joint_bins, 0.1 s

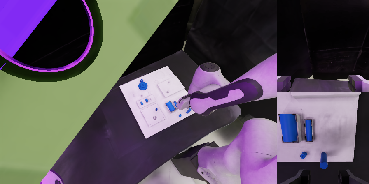R joints 36 -7 -58 -168 -17 153 47, 277 -337 101, -17 5 -98, -14 -99 -2, 38. L joints 1 -39 0 -158 2 177 44, 463 259 495, 85 2 -53, 1 -100 -2, 78. Camera 197 71 813, 39 -26 -89, -55 -83 0

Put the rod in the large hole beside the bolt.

131 132 128 128 140 130 119 126 128 128 128 128 128 128 128 255
